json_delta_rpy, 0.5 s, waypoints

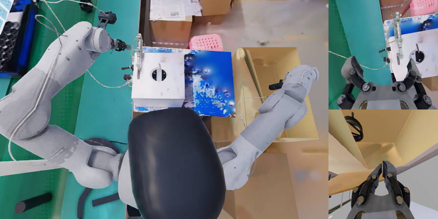R 315 -688 102, -33 -26 -91, 20 -96 20, 0. L 559 240 324, 56 -9 -82, -16 -99 0, 126. Camera 48 3 960, 28 0 -96, 1 -100 0

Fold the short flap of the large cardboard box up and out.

{"right": {"position": {"x": -63.6, "y": 7.3, "z": 56.3}, "rotation": {"roll": -1.6, "pitch": -2.0, "yaw": -2.6}}}
